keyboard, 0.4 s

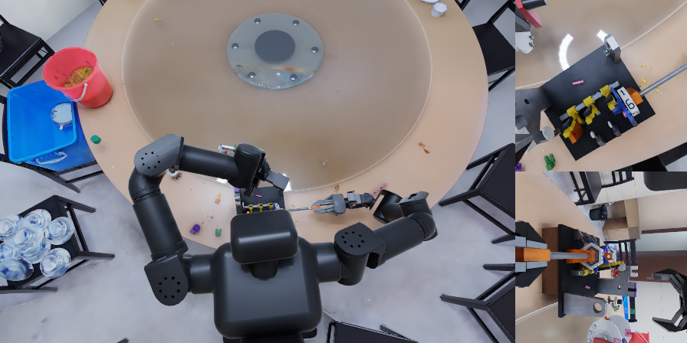R 237 1146 232, -96 25 -10, -10 0 100, 14. L -26 1029 308, -1 100 -3, -44 -3 -90, 103. Camera 1258, -2 94 33, 100 2 0

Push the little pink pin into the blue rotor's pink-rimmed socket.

R> x14 L> a1 f40 s1 i2 q6
